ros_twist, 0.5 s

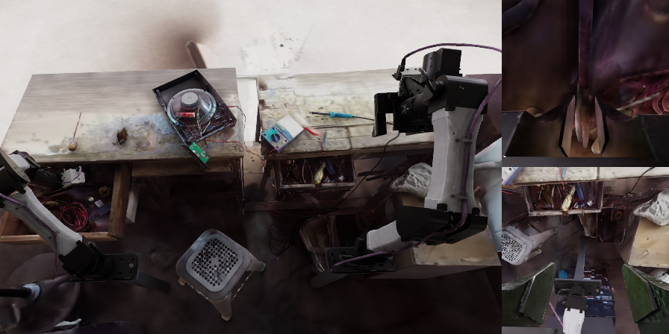R 279 -439 313, 47 1 -88, 3 -100 0, 87. L 320 690 -100, 20 -11 -97, -95 -26 -17, 26. Camera -152 -49 933, 47 -2 -88, -3 -100 0

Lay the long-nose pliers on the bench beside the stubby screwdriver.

right_twist: {linear: {x: 0.000, y: 0.000, z: 0.000}, angular: {x: 0.00, y: 0.00, z: 0.00}}
right_gripper: {position: 0.087}
left_twist: {linear: {x: -0.025, y: -0.010, z: 0.133}, angular: {x: -0.02, y: 0.00, z: 0.01}}
left_gripper: {position: 0.000}
